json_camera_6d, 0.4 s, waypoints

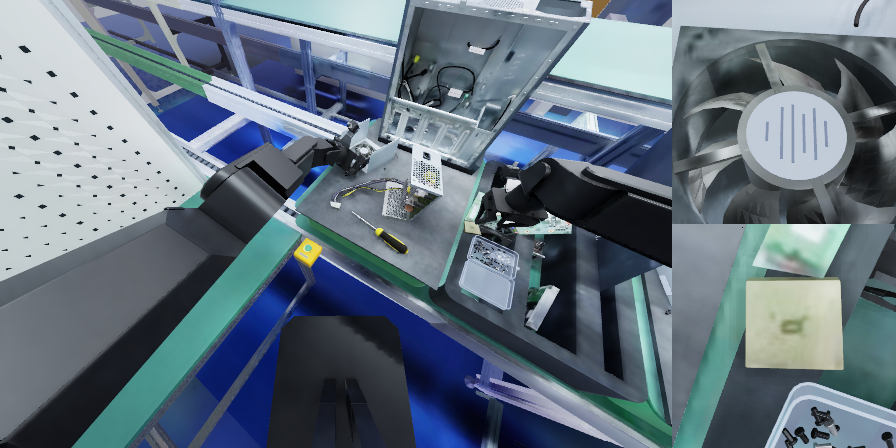R 399 -5 488, 0 47 88, 98 18 -10, 53. L 70 -242 684, 64 -16 75, 63 66 -40, 93. Base. Camera 485, 0 -51 -86
{"right": {"position": [0.399, -0.005, 0.488], "rotation": [0.202, -0.863, 0.463, 0.979, 0.175, -0.099], "gripper": 0.053}, "left": {"position": [0.070, -0.242, 0.684], "rotation": [0.434, -0.730, -0.528, 0.634, 0.664, -0.396], "gripper": 0.093}, "base": [0.000, 0.000, 0.000]}

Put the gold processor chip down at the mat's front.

{"right": {"position": [0.400, -0.006, 0.488], "rotation": [0.201, -0.863, 0.464, 0.980, 0.175, -0.099], "gripper": 0.053}, "left": {"position": [0.074, -0.244, 0.683], "rotation": [0.429, -0.727, -0.537, 0.630, 0.666, -0.399], "gripper": 0.094}, "base": [0.000, 0.000, -0.001]}
